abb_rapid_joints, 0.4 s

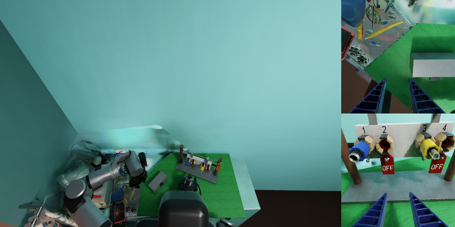R joints -27 -16 62 -103 53 94 -3, 436 -121 140, 91 -35 -22, -36 -93 0, 39. L joints -80 76 -63 -114 95 88 -21, 339 215 222, 2 3 -100, 78 -63 0, 40. Camera -65 0 1267, 71 3 -71, 2 -100 -2
T_ROB_R: MoveAbsJ [-27.5,-16.4,62.1,-102.6,52.7,93.9,-3.0], vmax, fine, tool0;
T_ROB_R: g_MoveTo 39.2;
T_ROB_L: MoveAbsJ [-80.3,75.7,-63.1,-114.1,95.3,87.8,-20.9], vmax, fine, tool0;
T_ROB_L: g_MoveTo 39.6;

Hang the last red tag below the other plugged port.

Stop;
